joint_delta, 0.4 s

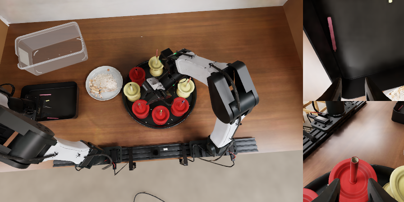R joints 27 110 69 -58 -63 -99, 211 24 129, -46 77 -44, 86 51 -1, 31. L joints 51 99 69 -63 11 -28, 204 454 92, 11 -17 -98, 98 -16 14, 23. Camera -8 11 812, 29 -1 -96, -7 -100 -1

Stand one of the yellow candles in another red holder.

R501500500499500500501 L511565534508459435501
